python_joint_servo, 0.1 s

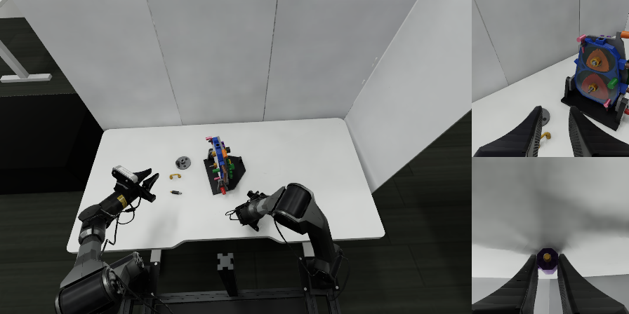R joints 59 118 -47 -61 56 -30, 267 -167 19, 51 -49 -71, 69 72 0, 17. L joints 27 57 -21 88 -54 -55, 278 245 237, 81 -49 -32, -55 -83 -13, 24. Camera -154 -43 970, 56 1 -83, -2 -100 -2
right.servo_j([1.035, 2.058, -0.820, -1.060, 0.973, -0.530])
right.gripper.move(0.017)
left.servo_j([0.466, 0.998, -0.368, 1.541, -0.942, -0.952])
left.gripper.move(0.024)

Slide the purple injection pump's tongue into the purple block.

right.servo_j([1.033, 2.021, -0.820, -1.036, 0.988, -0.549])
right.gripper.move(0.000)
